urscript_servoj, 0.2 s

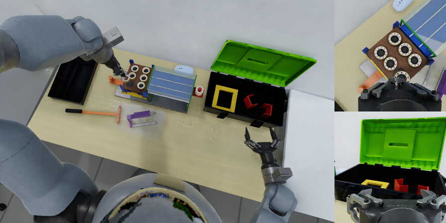R joints -93 76 59 117 18 -12 -35, 419 -331 117, 93 27 -26, 28 -96 0, 103. L joints 92 65 -28 -100 -110 25 31, 475 298 192, 13 -14 -98, -68 -73 2, 6. Camera 124 8 948, 30 8 -95, 25 -97 0
servoj([-1.6274, 1.3289, 1.0268, 2.0378, 0.3200, -0.2075, -0.6060]) # right
rq_move(0) # right
servoj([1.6108, 1.1297, -0.4876, -1.7468, -1.9142, 0.4439, 0.5385]) # left
rq_move(241) # left

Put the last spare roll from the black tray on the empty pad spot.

servoj([1.6435, 1.1364, -0.4914, -1.7490, -1.9140, 0.4229, 0.5137]) # left
rq_move(255) # left
